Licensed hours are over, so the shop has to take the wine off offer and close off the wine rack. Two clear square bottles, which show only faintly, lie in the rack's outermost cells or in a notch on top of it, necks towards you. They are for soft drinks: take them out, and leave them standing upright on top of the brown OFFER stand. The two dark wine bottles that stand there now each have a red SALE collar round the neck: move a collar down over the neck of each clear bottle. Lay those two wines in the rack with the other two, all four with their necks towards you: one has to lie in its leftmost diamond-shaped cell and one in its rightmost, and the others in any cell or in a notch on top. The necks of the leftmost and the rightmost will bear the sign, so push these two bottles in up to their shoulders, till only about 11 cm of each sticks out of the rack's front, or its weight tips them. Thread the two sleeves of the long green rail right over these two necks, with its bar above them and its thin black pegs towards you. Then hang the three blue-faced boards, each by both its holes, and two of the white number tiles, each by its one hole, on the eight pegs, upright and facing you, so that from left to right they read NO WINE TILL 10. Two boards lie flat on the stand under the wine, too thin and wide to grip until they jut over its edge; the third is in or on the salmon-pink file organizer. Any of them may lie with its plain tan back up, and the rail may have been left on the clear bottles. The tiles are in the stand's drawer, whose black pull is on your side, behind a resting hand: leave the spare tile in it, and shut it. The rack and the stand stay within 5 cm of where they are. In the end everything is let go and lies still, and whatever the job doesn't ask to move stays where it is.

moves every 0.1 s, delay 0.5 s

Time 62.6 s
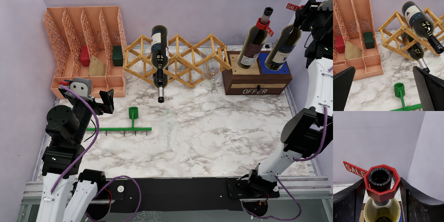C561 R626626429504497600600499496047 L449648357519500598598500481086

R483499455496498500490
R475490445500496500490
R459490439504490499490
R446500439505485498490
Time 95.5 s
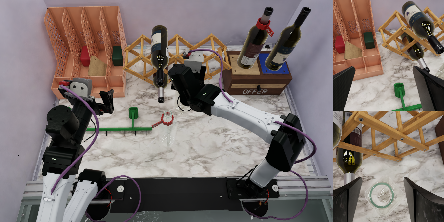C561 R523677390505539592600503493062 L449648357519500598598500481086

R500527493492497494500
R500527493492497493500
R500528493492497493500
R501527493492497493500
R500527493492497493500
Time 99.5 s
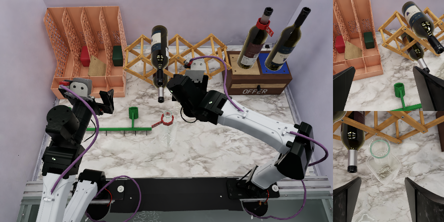C561 R529669371499546589600507497071 L449648357519500598598500481086

R571487511498510505500
R567485520500503501500
R562485527501496497500
R554486537501488494500
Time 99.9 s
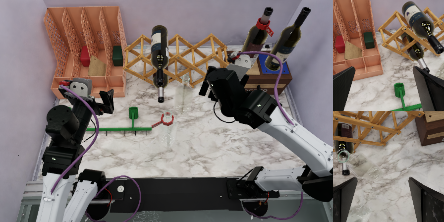C561 R555657368510546588595522478079 L449648357519500598598500481086

R550486544502483491500
R546486552503479489500
R545485557504477487500
R544483558505476486500
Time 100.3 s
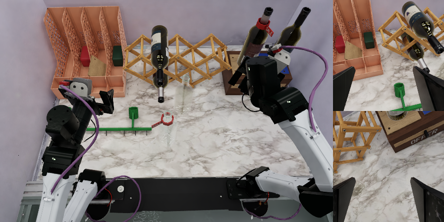C561 R579655372523548585589524462081 L449648357519500598598500481086

R546480558507476485500
R541478552508478485500
R536478546508479486500
R525478536508482488505
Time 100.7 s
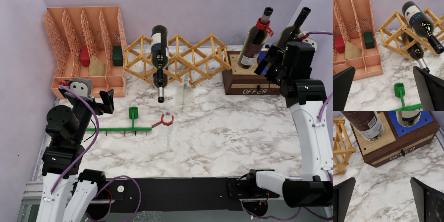C561 R603657387521551583593516467081 L449648357519500598598500481086

R518479529507485490505
R508481519507488492500
R502482513506491494500
R498485508506493496500
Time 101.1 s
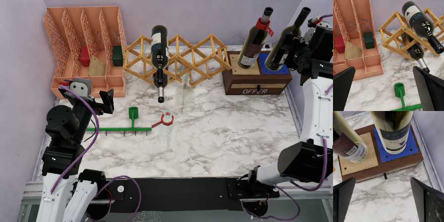C561 R618657400516550585597508477081 L449648357519500598598500481086

R498485507505494497500
R499487506505495497500
R500487506505496497500
R499488505505496497500
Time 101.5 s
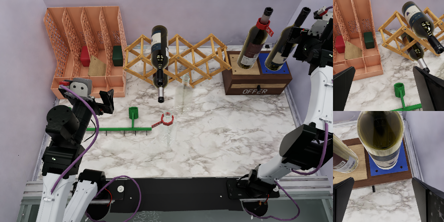C561 R623655406511548587599503486086 L449648357519500598598500481086

R499488505505496498500
R499488505505496498500
R499488505505497498500
R500488505504497498500
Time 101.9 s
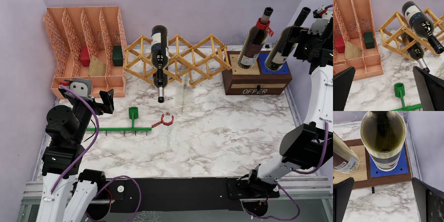C561 R623654406510547588599502488086 L449648357519500598598500481086

R500488505504497498500
R500488505505497498500
R500489505504497498500
R499490504504497498500
R499490504504497498500
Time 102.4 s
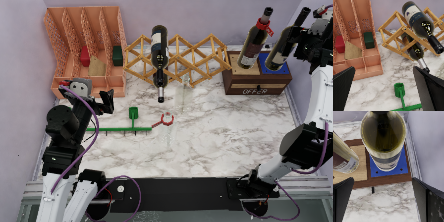C561 R623654406509547588599502488086 L449648357519500598598500481086

R500490504504497498500
R499490504504497498500
R499490504504497498500
R499490504504497498500
R499490504504497498500
R500490504504497498500
R500490504504497498500
R500491504504497498500
R500492503503498498500
R500492503503498498500
R500493502502499499500
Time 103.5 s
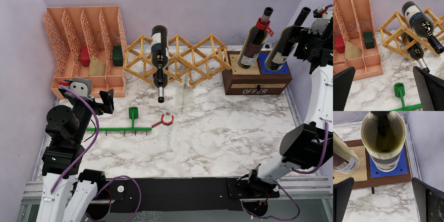C561 R623654407509546588599502489086 L449648357519500598598500481086

R500493502
R499493502
R500494502
R500495502
